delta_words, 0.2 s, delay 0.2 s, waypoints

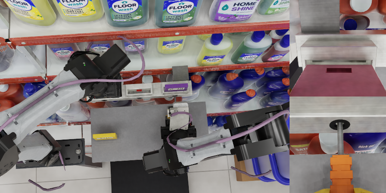R 95 1080 177, 0 67 75, 100 -6 5, 15. L -129 992 243, -2 99 13, 100 1 6, 68. Camera 1116, 0 98 22, 100 0 0

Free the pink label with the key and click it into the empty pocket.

R up 1 away 10 tipaway 0 close 15 L left 1 down 7 near 1 tipaway 0 close 13
